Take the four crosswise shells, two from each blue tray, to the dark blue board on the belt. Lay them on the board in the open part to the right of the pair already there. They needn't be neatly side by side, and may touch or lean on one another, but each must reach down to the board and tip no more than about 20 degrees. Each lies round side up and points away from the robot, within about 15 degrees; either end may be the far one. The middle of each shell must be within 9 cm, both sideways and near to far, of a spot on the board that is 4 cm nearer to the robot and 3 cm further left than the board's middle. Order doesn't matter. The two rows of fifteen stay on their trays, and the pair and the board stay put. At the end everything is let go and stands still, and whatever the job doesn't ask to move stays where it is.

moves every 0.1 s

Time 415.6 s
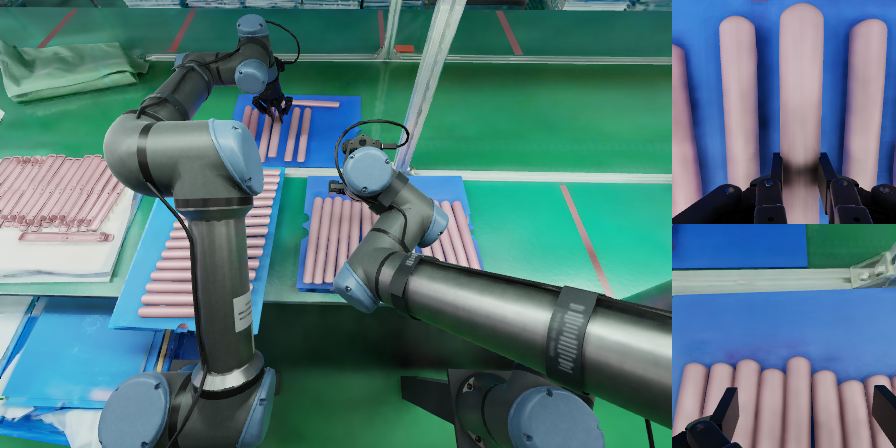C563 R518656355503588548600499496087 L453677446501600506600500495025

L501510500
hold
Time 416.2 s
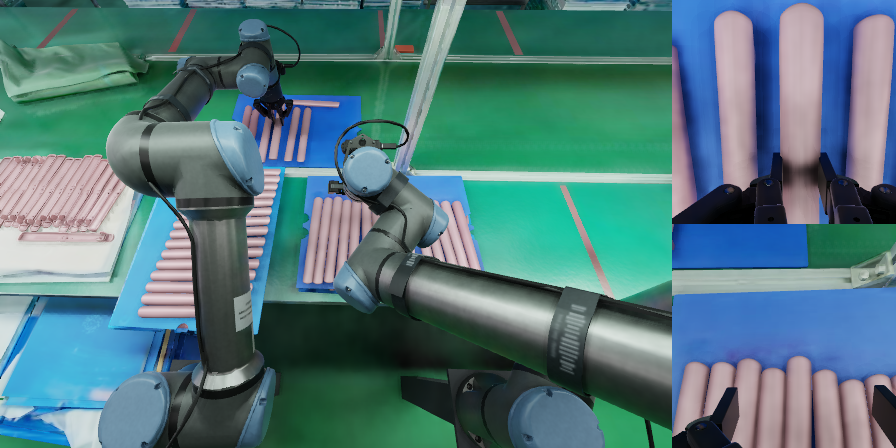C563 R518656354503588548600499496087 L453679446501600506600500495025

L500514500
L500513499
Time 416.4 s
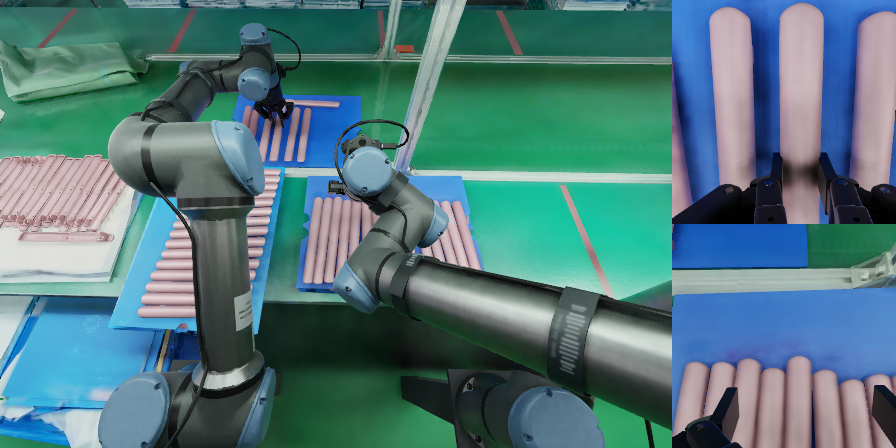C563 R518656354503588548600499496087 L453681446501600506600500495025

L501510499
L501507499
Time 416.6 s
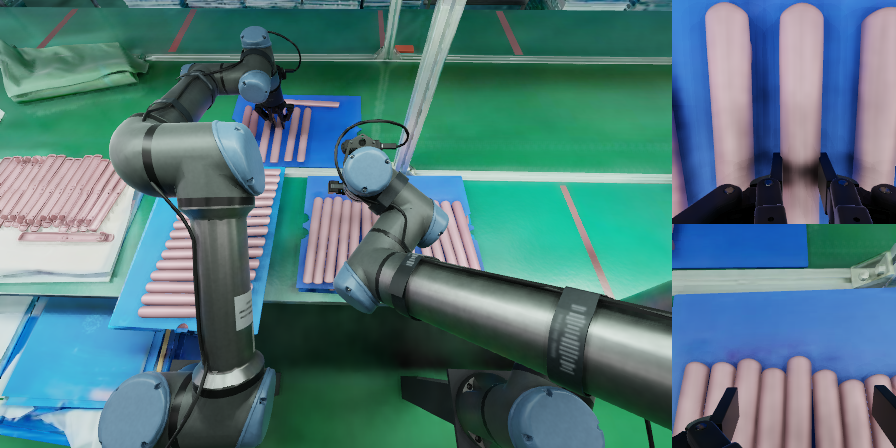C563 R518656354503588548600499496087 L453683446501600506600500495025

L501505500500500500514
L500504499500500500509
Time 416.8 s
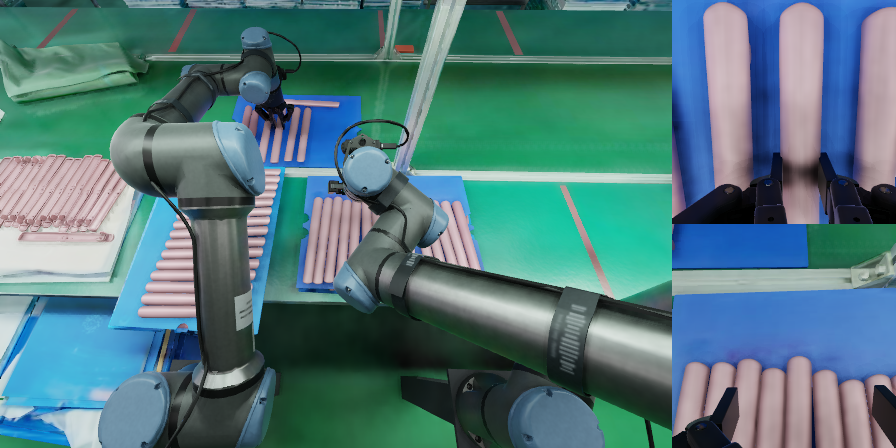C563 R518655354503588548600499496087 L453683446501600506600500495028

L500503499500500500509
L500502499
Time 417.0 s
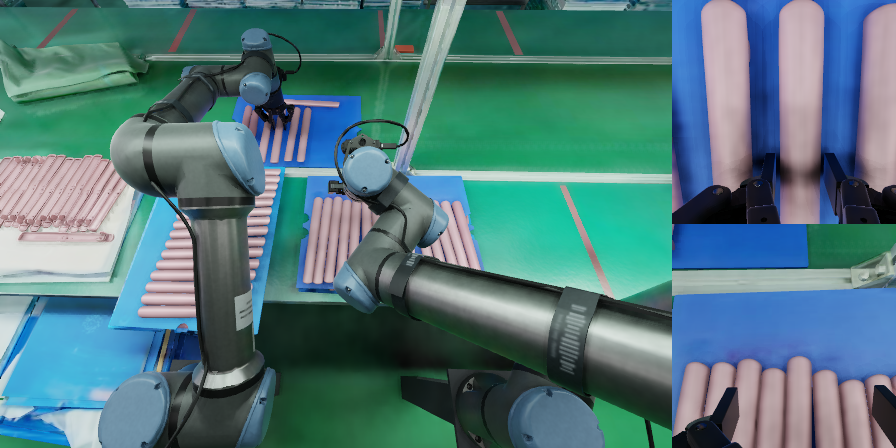C563 R518655354503588548600499496087 L453684445501600506600500495035

hold
hold
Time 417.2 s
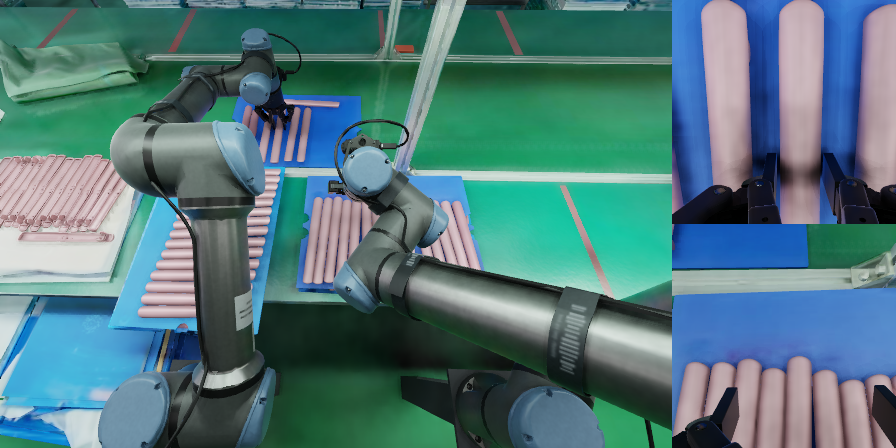C563 R518655354503588548600499496087 L453684445501600506600500495033

hold
L500489500
L500478500
